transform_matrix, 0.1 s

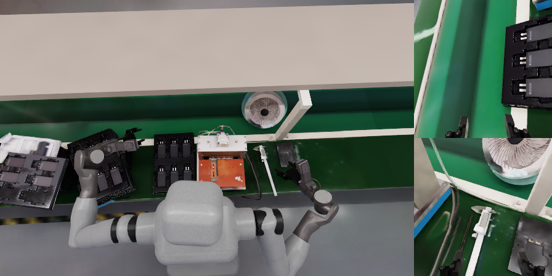R 260 -429 139, 74 34 -58, 40 -91 -2, 70. L 443 276 178, 53 -60 -60, -81 -15 -57, 47. Camera -16 -31 1289, 36 -2 -93, -5 -100 0
right matrix: 0.541 0.404 0.738 0.260 0.223 -0.914 0.338 -0.429 0.811 -0.019 -0.585 0.139; gripper: 0.070
left matrix: -0.253 -0.810 0.529 0.443 -0.783 -0.150 -0.604 0.276 0.569 -0.566 -0.596 0.178; gripper: 0.047

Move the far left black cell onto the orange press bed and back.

left matrix: -0.354 -0.814 0.461 0.440 -0.804 0.013 -0.595 0.268 0.478 -0.581 -0.658 0.167
